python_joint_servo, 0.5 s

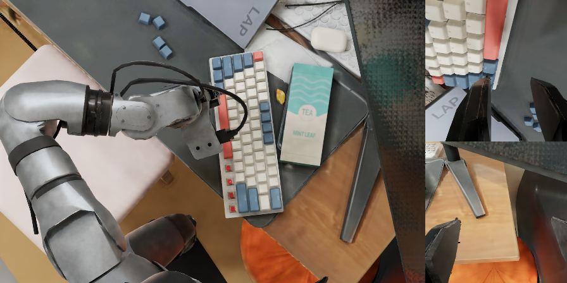R joints 28 -9 7 -46 8 26 6, 230 -134 96, 92 19 -33, 20 -98 -2, 80. L joints -10 84 -23 -31 31 24 -60, 245 263 63, 36 14 -92, -89 34 -30, 35. Camera 125 65 878, 11 15 -98, 82 -57 0
right.servo_j([0.491, -0.164, 0.123, -0.802, 0.146, 0.449, 0.096])
right.gripper.move(0.080)
left.servo_j([-0.180, 1.471, -0.395, -0.539, 0.540, 0.426, -1.047])
left.gripper.move(0.035)

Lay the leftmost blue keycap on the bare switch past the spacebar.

left.servo_j([-0.133, 1.549, -0.279, -0.180, 0.357, 0.202, -0.950])
